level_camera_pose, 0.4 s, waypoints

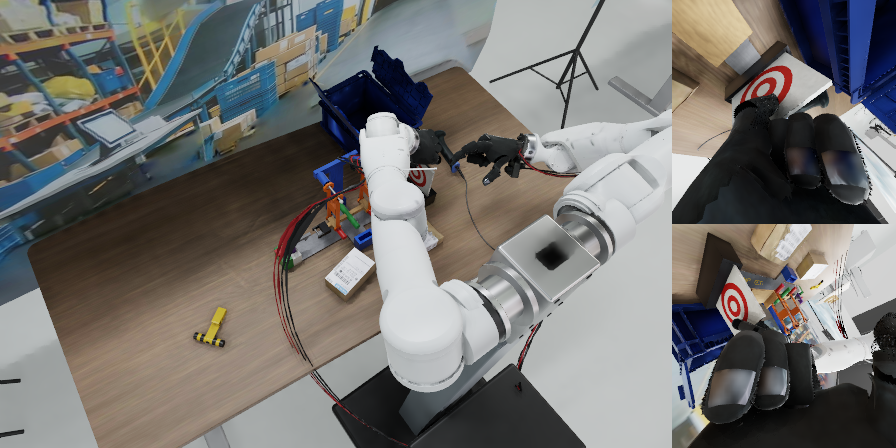R 345 970 756, -62 29 -73, 77 8 -63, 73, tips -44 -98 194, -37 -194 194, -19 -128 102, 4 -122 105, 16 -120 95. L 242 1054 862, 0 100 3, 81 -2 58, 3, tips -7 125 188, -13 145 190, -21 118 118, -1 114 120, 10 115 110. Camera 1187, 0 85 53, 100 0 0
R586743439438529427577508437073t500500500i500500500m500500500r500500500l500500500 L560763465500600503581498558003t500500500i500500500m500500500r500500500l500500500

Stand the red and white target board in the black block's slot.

R586743439438529427577508437072t500501500 L561765465500600504581498558000t499501500
